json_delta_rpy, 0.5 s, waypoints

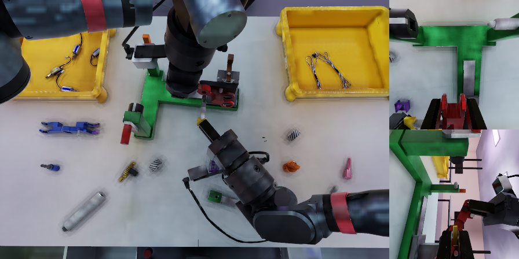R 300 -17 118, 79 62 0, -1 1 100, 6. L 391 39 154, 1 19 -98, 99 -12 -1, 28. Camera 143 3 602, 29 0 -96, 1 -100 0

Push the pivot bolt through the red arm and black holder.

{"right": {"position": {"x": 4.9, "y": 0.8, "z": 0.8}, "rotation": {"roll": 0.1, "pitch": 0.0, "yaw": 0.0}, "grip": 0.00}, "left": {"position": {"x": 0.1, "y": 0.0, "z": 0.0}, "grip": 0.00}}
